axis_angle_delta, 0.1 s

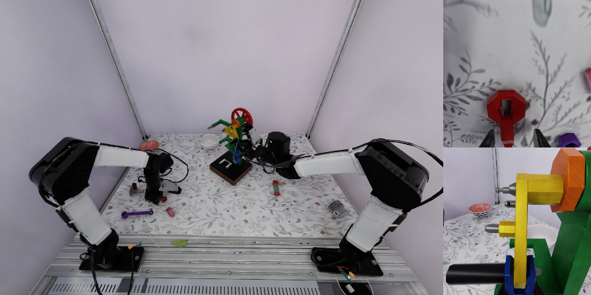R 377 -54 231, 66 74 -12, 74 -67 2, 18. L 234 323 19, -5 16 -99, -97 -23 2, 32. Camera -176 4 666, 77 2 -64, 1 -100 -2

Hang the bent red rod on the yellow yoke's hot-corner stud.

right position: 0.0 0.0 0.0; rotation: 0.86 -0.50 -0.11 0.1; gripper: 1.5
left position: 0.6 -0.2 -0.1; rotation: -0.03 -1.00 -0.01 1.4; gripper: 3.2
